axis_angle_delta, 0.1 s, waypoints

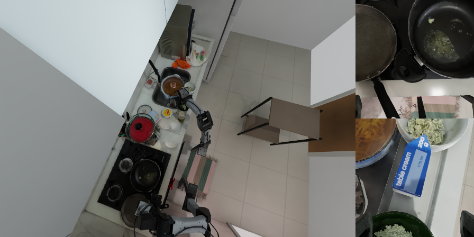R 298 -600 117, 4 -58 -81, -95 -27 14, 77. L 282 270 315, 47 -1 -88, -2 -100 1, 98. Camera 203 -42 1222, 9 -28 -95, -95 -31 0

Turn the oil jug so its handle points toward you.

right position: 1.0 6.6 7.0; rotation: 0.22 0.27 0.94 37.5; gripper: 8.3
left position: 0.0 0.0 0.0
